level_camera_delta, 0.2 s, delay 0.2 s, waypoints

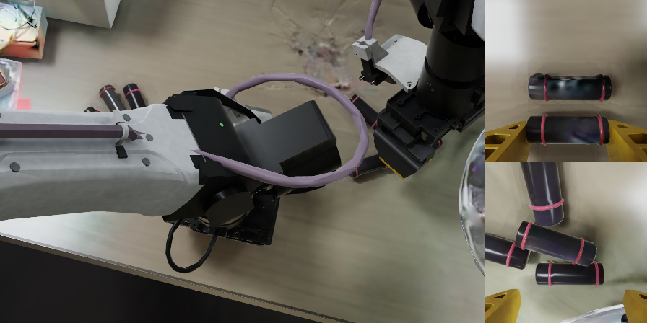R 233 663 320, 9 99 -12, 77 0 64, 73. L 11 679 244, 5 97 25, 98 0 -20, 50. Camera 703, 4 92 40, 100 -4 0

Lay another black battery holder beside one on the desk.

R500519496500499501501 L501505502500502501489
